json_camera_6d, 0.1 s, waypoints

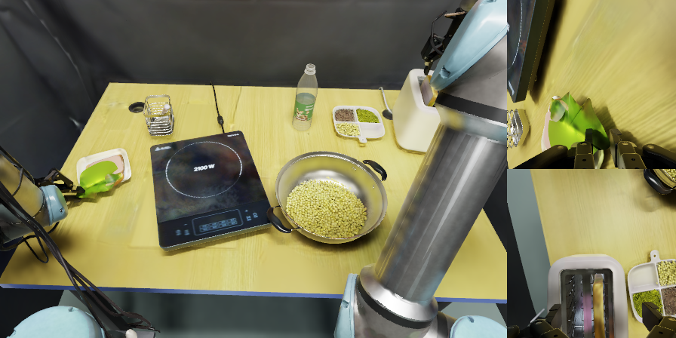R 514 -253 881, -1 67 74, -98 -15 12, 88. L -467 66 858, 45 7 89, -47 87 17, 21. Camera 723, 1 -67 -74
{"right": {"position": [0.514, -0.253, 0.881], "rotation": [-0.194, 0.726, -0.660, -0.981, -0.154, 0.120], "gripper": 0.088}, "left": {"position": [-0.467, 0.066, 0.858], "rotation": [0.760, 0.493, -0.423, -0.470, 0.867, 0.165], "gripper": 0.021}}

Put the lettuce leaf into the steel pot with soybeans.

{"right": {"position": [0.514, -0.254, 0.881], "rotation": [-0.195, 0.729, -0.656, -0.981, -0.152, 0.123], "gripper": 0.088}, "left": {"position": [-0.466, 0.054, 0.846], "rotation": [0.759, 0.491, -0.428, -0.468, 0.868, 0.166], "gripper": 0.000}}
